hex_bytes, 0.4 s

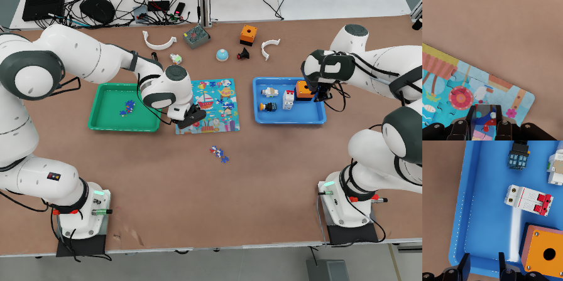R 433 924 622, 0 100 0, -18 0 98, 36. L -123 1025 556, 0 100 2, -88 0 -48, 26. Camera 1076, -1 91 41, 100 1 0

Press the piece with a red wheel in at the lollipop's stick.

8008008008008008009858AF6F48A1801805B1FD45
